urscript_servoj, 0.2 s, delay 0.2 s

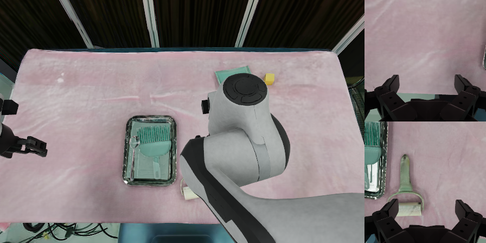R joints 3 -10 18 -149 4 139 -37, 402 -98 181, 0 -1 -100, 17 -99 1, 85. L joints 136 49 -114 -148 49 113 -61, 359 419 224, 0 0 -100, 7 -100 0, 85. Camera 204 -6 833, 39 2 -92, 3 -100 -1
servoj([0.0571, -0.1724, 0.3149, -2.5979, 0.0738, 2.4281, -0.6486]) # right
rq_move(1) # right
servoj([2.3820, 0.8634, -1.9824, -2.5889, 0.8568, 1.9750, -1.0638]) # left
rq_move(1) # left

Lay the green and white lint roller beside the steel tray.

servoj([0.0576, -0.1995, 0.3149, -2.6131, 0.0927, 2.4195, -0.6648]) # right
rq_move(0) # left
